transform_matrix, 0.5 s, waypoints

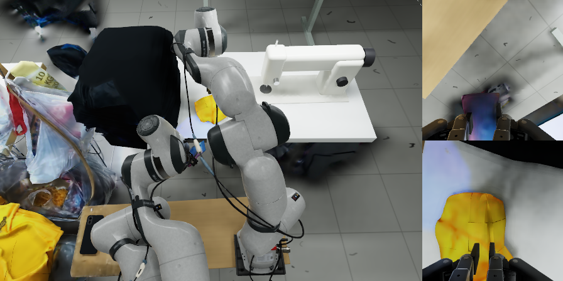R 584 -31 838, -19 -2 -98, 94 28 -19, 18. L 260 51 806, 15 -24 -96, 71 70 -7, 31. Camera -149 -38 1696, 48 1 -88, -2 -100 -2
right matrix: -0.281 0.940 -0.192 0.584 0.959 0.283 -0.018 -0.031 0.037 -0.189 -0.981 0.838; gripper: 0.018
left matrix: -0.692 0.707 0.146 0.260 0.669 0.704 -0.237 0.051 -0.271 -0.066 -0.960 0.806; gripper: 0.031

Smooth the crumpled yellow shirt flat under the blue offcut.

right matrix: -0.288 0.938 -0.193 0.584 0.957 0.290 -0.020 -0.030 0.038 -0.191 -0.981 0.823
left matrix: -0.693 0.706 0.146 0.260 0.668 0.705 -0.238 0.052 -0.271 -0.067 -0.960 0.806; gripper: 0.000
